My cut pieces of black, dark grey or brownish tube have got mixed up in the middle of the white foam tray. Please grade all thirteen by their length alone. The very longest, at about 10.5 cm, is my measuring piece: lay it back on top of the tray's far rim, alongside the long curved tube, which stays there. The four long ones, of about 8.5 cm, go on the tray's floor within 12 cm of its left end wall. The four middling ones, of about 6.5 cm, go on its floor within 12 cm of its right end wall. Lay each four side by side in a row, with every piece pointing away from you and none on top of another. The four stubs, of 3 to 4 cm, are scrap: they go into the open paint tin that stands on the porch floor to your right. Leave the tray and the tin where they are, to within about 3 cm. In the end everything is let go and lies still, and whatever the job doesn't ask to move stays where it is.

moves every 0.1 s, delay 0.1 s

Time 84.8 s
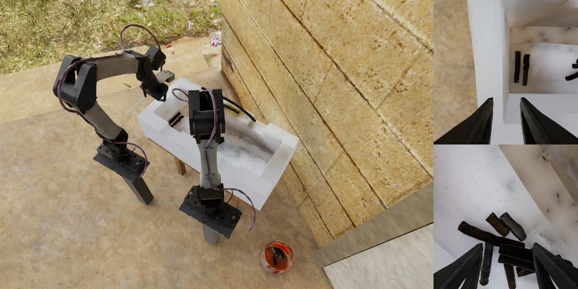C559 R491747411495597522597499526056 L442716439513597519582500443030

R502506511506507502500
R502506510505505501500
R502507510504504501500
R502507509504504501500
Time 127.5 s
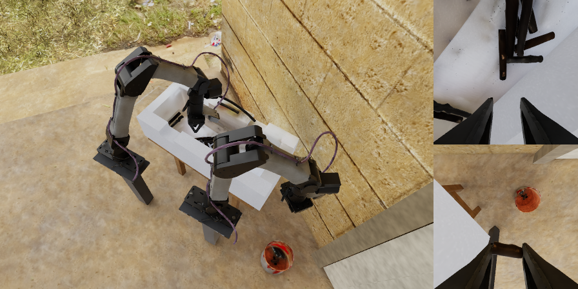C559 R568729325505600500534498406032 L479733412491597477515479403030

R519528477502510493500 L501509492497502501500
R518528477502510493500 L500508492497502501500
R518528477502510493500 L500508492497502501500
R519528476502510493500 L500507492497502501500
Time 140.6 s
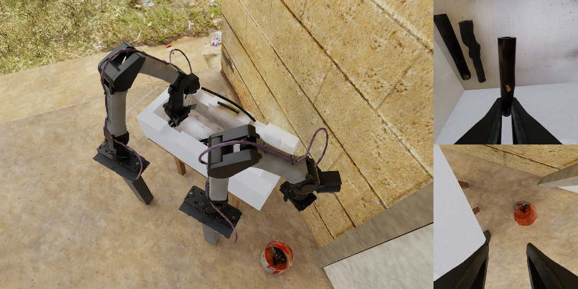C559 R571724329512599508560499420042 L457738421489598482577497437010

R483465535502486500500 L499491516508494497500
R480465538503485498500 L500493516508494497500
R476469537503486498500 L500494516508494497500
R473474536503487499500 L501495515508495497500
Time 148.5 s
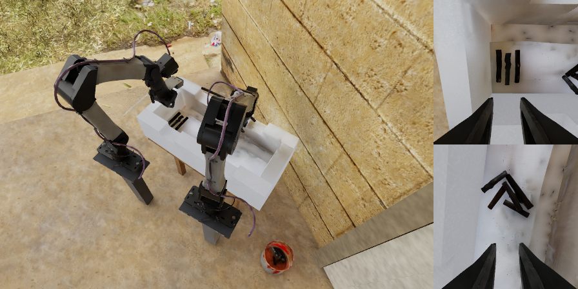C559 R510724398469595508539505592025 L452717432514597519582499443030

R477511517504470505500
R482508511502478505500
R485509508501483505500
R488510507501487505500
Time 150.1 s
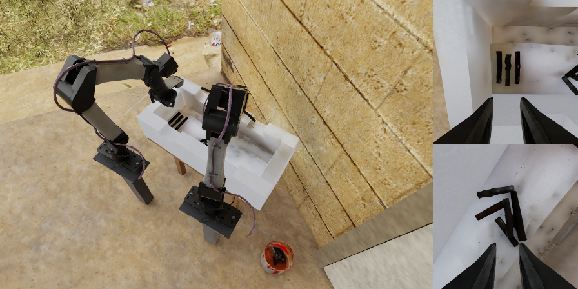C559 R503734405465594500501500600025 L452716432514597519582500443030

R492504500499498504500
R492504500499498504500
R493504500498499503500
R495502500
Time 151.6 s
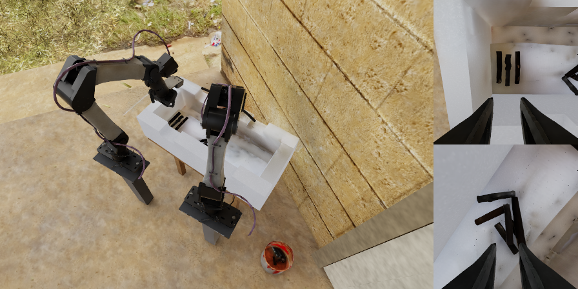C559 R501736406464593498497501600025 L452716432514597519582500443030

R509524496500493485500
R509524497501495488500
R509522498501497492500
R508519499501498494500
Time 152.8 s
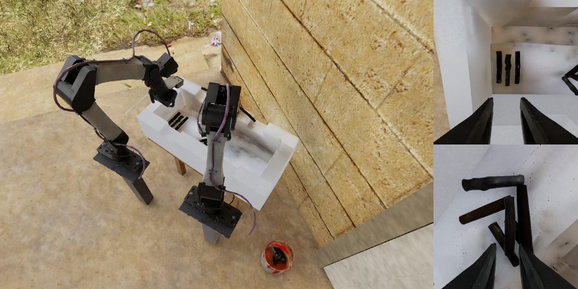C559 R502747406476597497490501600025 L452716432514597519582500443030

R504507496499499497500
R504507495499499497495
R504507495499499497495
R503506495499499497495
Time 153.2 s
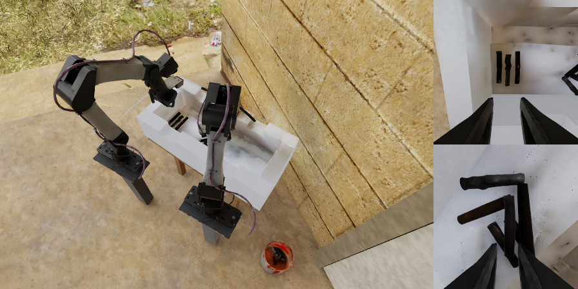C559 R502748406476597497490501599022 L452716432514597519582500443030

R502503497500499498495
R502501500500500499495
R501500501500500500495
R500500501500500500495
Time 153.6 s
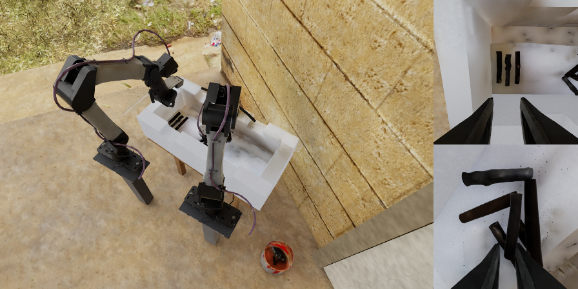C559 R503749405478598496489502599016 L452716432514597519582500443030

R500500501500500500495
R500499501501500500495
R500499501500500500495
R500499501500500500495
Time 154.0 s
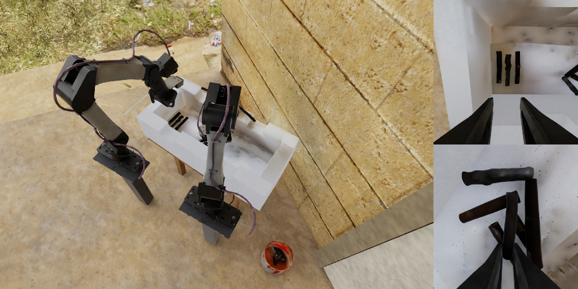C559 R503749405478598496489502599010 L452716432514597519582500443030

R500499501500500500495
R500499501500500500495
R500499501500500500495
R500499501501500500508
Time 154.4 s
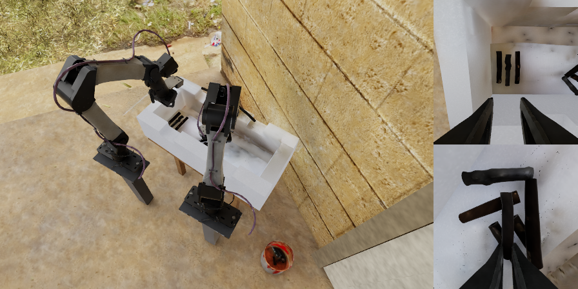C559 R503749405478598496489502599009 L452716432514597519582500443030

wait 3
R500493501
R500486501
R502473499501505499500
R503461498501510498500
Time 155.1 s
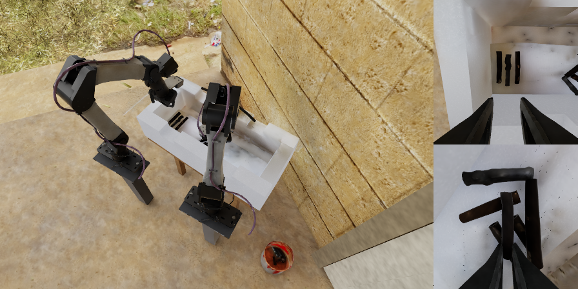C559 R503749404478598495489502599009 L452716432514597519582500443030

R507459497502517496500
R510466493501524495500
R513477488499528495500 L506501498
R514486482498530495500 L512502495500502500500
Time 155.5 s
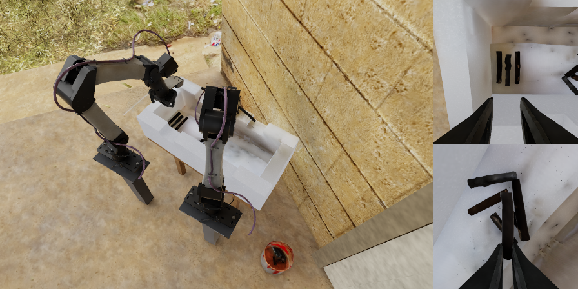C559 R504738405482598502502498600009 L452716432514597519582500443030

R516489481498531495500 L525504490501507497500
R517489483499531495500 L535505487502511494500
R518490486501531494500 L542508486502514491500
R519491487502531494500 L544510486502516489500
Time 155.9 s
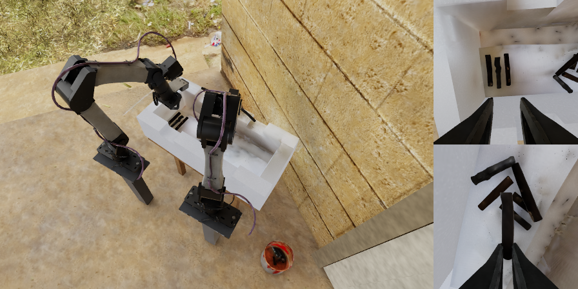C559 R508736399487599503528500596009 L459716428518596520576499435030

R519493488502532493500 L546510486502517488500
R520493489503532493500 L548509486502519487500
R520494490504532493500 L549507486503520487500
R521495489504532493500 L549507486503520487500
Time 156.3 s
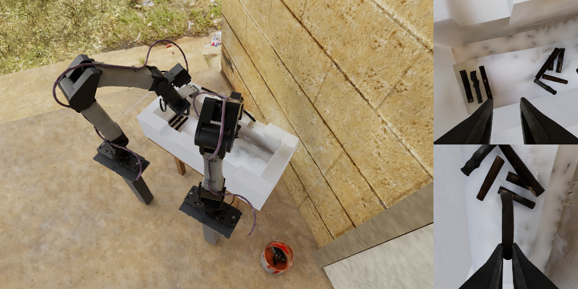C559 R513734394495600505552498585009 L471719423531594518564493424030

R521495490504531493500 L547507486503520487500
R521495490504531493500 L546507486503519487500
R521495490504531492500 L543508487503518488500
R521495489504532492500 L542508487503518488500
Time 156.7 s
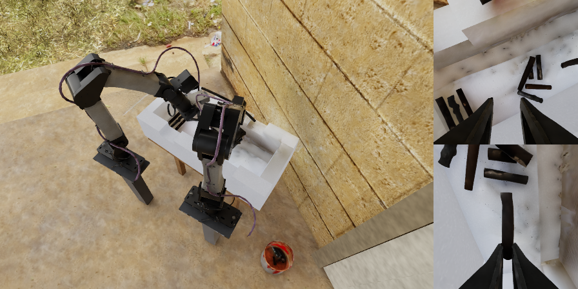C559 R518734389503600506573494568009 L483722418543590513549490413030

R520496489504532492500 L539508488502517488500
R521496489504532492500 L537508489502516489500
R521496489504532492500 L534508489502516489500
R521496488505531492500 L532509489502515490500
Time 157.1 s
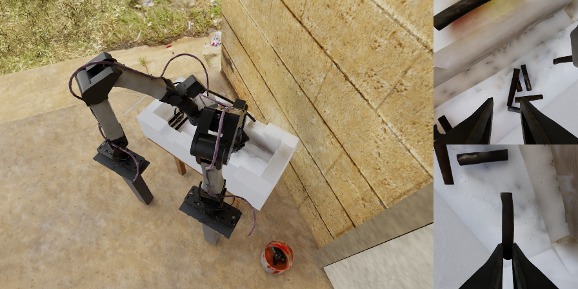C559 R522734385510599505588489546009 L492725415551586508535488407030

R521495488505531492500 L529509490502514490500
R522495488505531491500 L527510490502512491500
R522495488505532491500 L522511492502510493500
R521496487504532491500 L519512493501508494500
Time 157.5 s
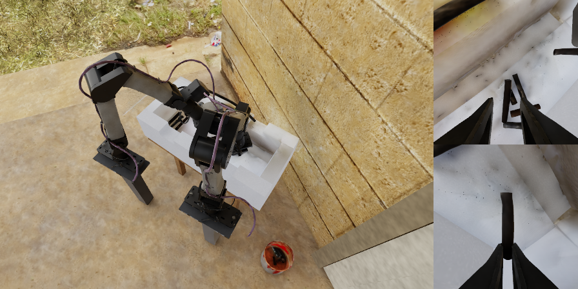C559 R527734380517598502596483521009 L498728413557582504524488404030

R521496486504532491500 L514512495501506495500
R521496486504531491500 L511513496500505496500
R521497484504531491500 L509511496500504496500
R521498484504531491500 L508509496500504496500
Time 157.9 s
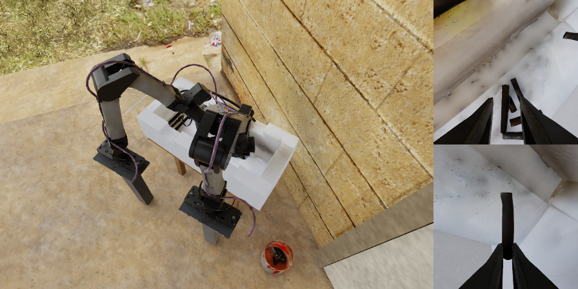C559 R532734376523597497597476494009 L501731412559581503521488403030

R520499484503532491500 L507507496500504497500
R520500484503532491500 L507506496500504497500
R515500488502524492500 L507505496500503497500
R513504488501519494500 L506505496500503498500
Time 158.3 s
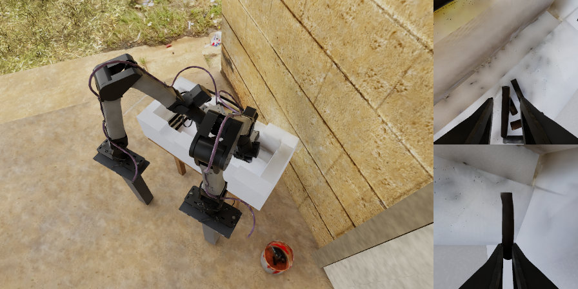C559 R536733372528596492590471468009 L501733412560580503520488403030

R512506489501516494500 L505505496499503498500
R512507488501515495500 L505504496499503498500
R512507490501513495500 L505504496499503498500
R511505494502511495500 L504504497499503499500
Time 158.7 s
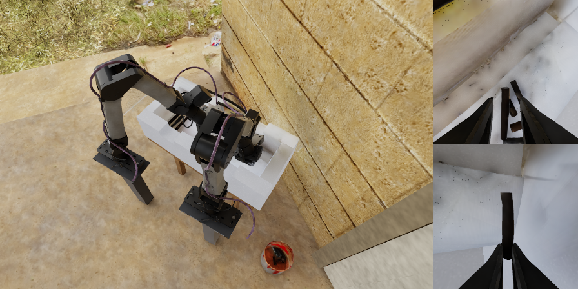C559 R538735369529595487584468456009 L502733412560580502519488403030

R509506496502508495500 L503502497
R507507497502507495500 L502500498
R507509497501506496500 L502498499
R507507498501505496500 L501498500
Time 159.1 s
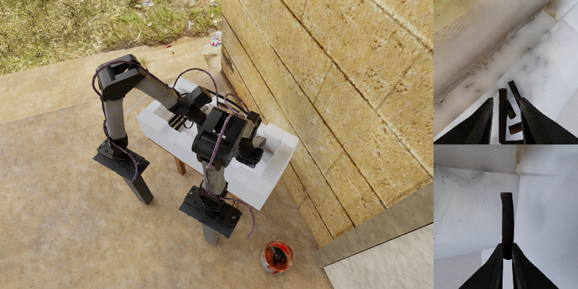C559 R539737368530595487582468452009 L502734411561579500517487402030

R507504499501505496500 L501499501
R506501499502505496500
R506500498501504496500 L501499501
R506500498501504497500
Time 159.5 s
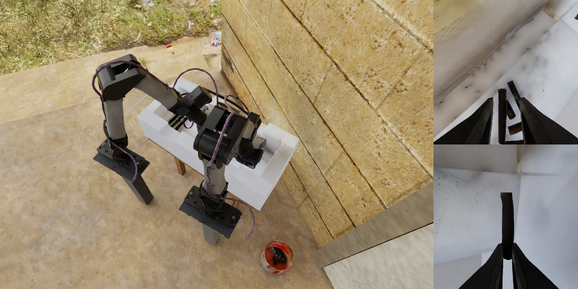C559 R539738368530594486581467451009 L502734411561579500517487402030

R506500497501504497500
R505500498501503497500
R503500498501502498500
hold
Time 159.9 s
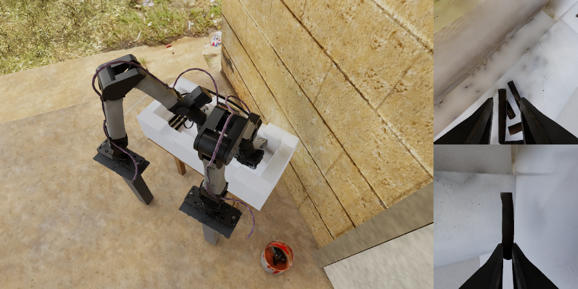C559 R540738367531594486579466449009 L502734411561579500517487402030

hold
hold
hold
hold
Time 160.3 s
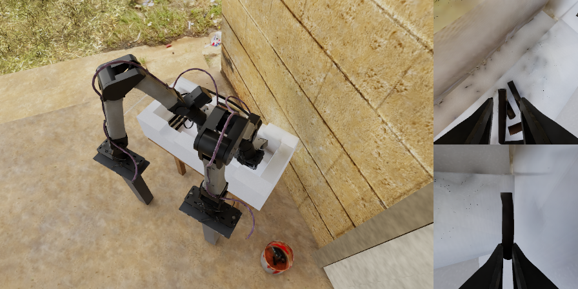C559 R540739367532594486578466448009 L502734411561579500517487402030

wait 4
R500503501 L500505501
R500507502 L502509502
R500514503 L503518502501499500500
R500520503 L505521503
R500520502 L505517503502499498500
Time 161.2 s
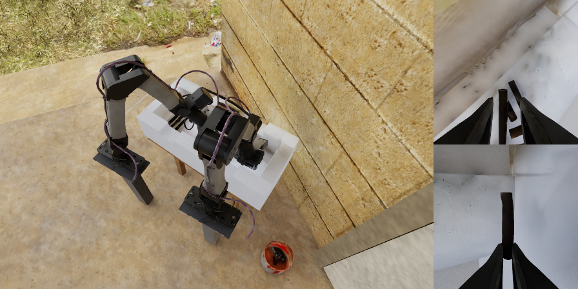C559 R541740367532594487578466448009 L503738411560580499517486402030

R500519501 L503515503502498498500
R502515503 L502512503502498498500
R501515501 L500513501
R501513501 L497513500
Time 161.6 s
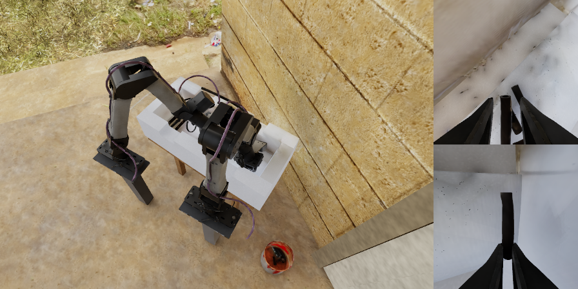C559 R541745367532594486578466448009 L505742412561579500517488402030

R501512499 L496513499
R501511499 L495513499
R501512498 L494514498
R500510498 L493512498
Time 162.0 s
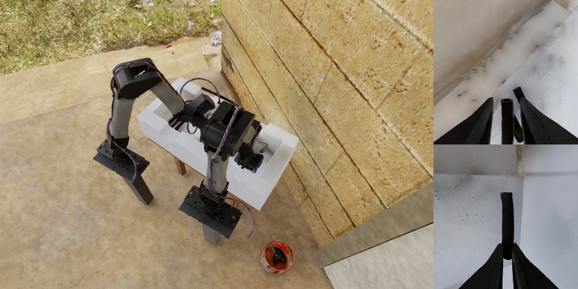C559 R541747367533594487577466447009 L505745412562579501516488402030

R500509498 L494510498
R500509498 L494509499
R499508498498498501500 L494508499
R498507498497498501500 L494507498
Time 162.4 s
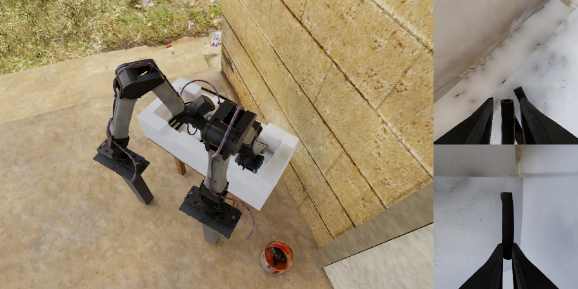C559 R542748367533594487577466446009 L505746412562578501516488402030

R498506498497498501500 L493506498499498501495
R498506498498498501500 L493506498499498501495
R498506498498498501500 L494506498499499501495
R499504499 L497503500500499501495
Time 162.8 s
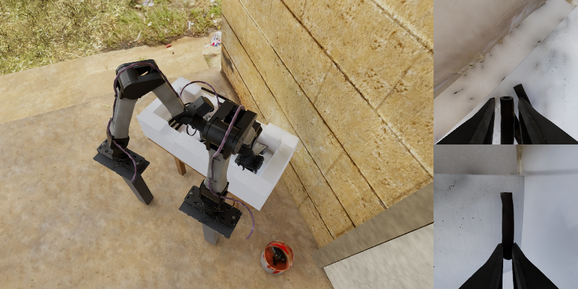C559 R542749367533594487577466446009 L504748411562579501517488402026

R499502499 L499501501500499500495
L499500501500500500495
L500500500500500500495
L500500500500500500495
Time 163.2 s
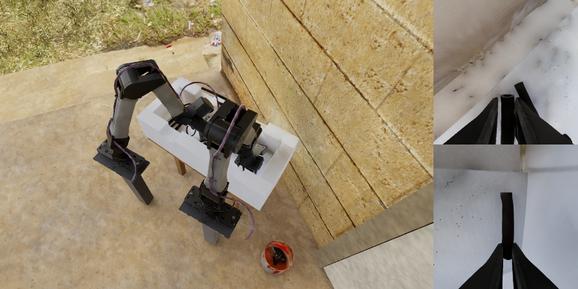C559 R542750367532594486578465448009 L504748411561579501518488402018

L500500500500500500495
L500500500500500500495
L499500500500500500495
L499500500500500500495
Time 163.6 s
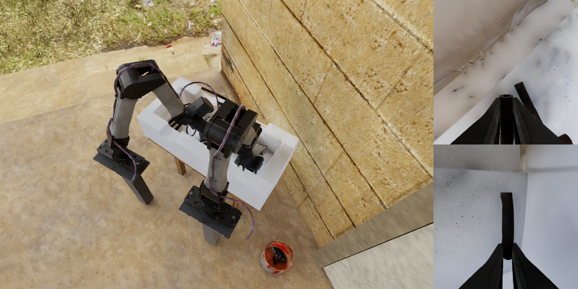C559 R542750367532594486578465448009 L504748411561579501518488402013

L499500500500500500495
L499500500500500500508
R500500500500500501514
R500500501500500501507
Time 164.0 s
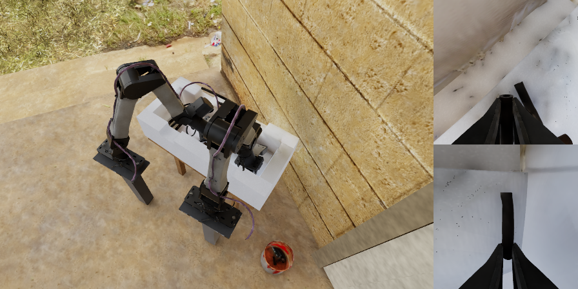C559 R542750367532594486578465448011 L504748411562579502518488402012

R499500501
hold
hold
hold
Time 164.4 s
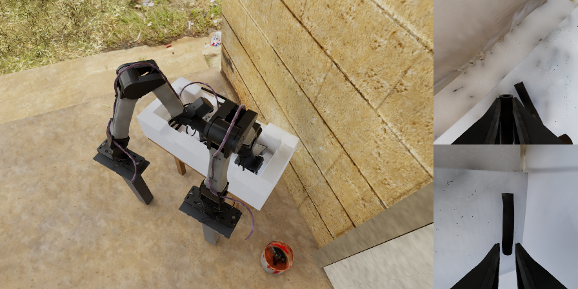C559 R542750367532594486578465448017 L504748411562579502518488402012

R500500502
R500500502
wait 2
R501500502
R501500502
hold
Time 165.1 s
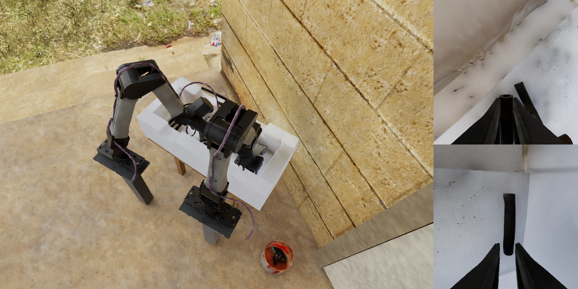C559 R542750367532594486578466448017 L504748411562579502518488402012

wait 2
R499493501 L500494500
R497488502 L499488500
R494471504501502500500 L496473503500497502500
R492454506503503500500 L495459505500494502500
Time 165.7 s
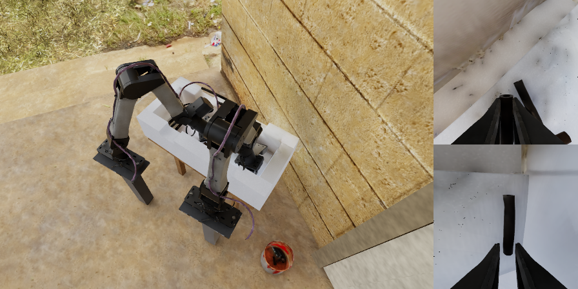C559 R542749367532594486579466448017 L503747411560580501518488402012

R484451512506506502509 L489458512501487502500
R475457513506508504509 L482465518501482503500
R473476505503508505505 L482481516500484505500
R469486505502509506500 L473491520500481507500
